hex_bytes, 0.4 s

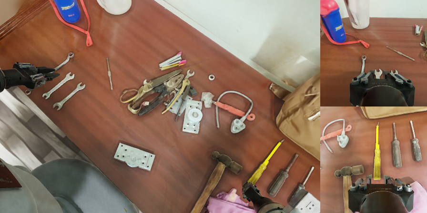R 257 725 56, 11 91 41, 73 21 -65, 32. L -340 681 408, 48 70 54, 74 0 -67, 23. Camera 751, 0 92 39, 100 0 0

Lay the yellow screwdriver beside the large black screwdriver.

8B17FE5218037FA7FEAF8800800800800800800C1F
